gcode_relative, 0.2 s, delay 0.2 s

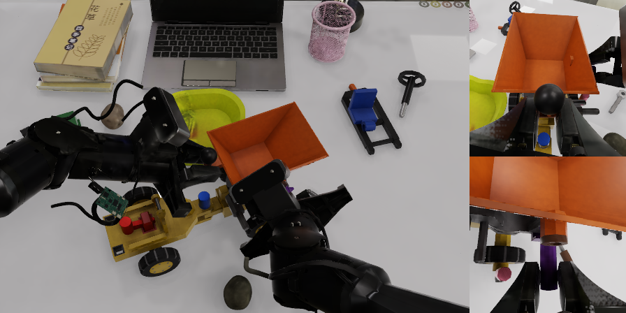R 335 -128 106, 70 -11 -71, 33 -83 44, 15. L 373 -2 167, 28 -78 -56, -94 -34 0, 14. Camera 6 -37 726, 56 -1 -83, -1 -100 0

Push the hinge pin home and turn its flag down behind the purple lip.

T1 G91 G1 X0.0 Y-0.4 Z0.2 A0.0 B0.0 C0.0 S0.0
T2 G91 G1 X-0.5 Y-0.4 Z0.1 A0.0 B0.2 C-0.4 S0.0
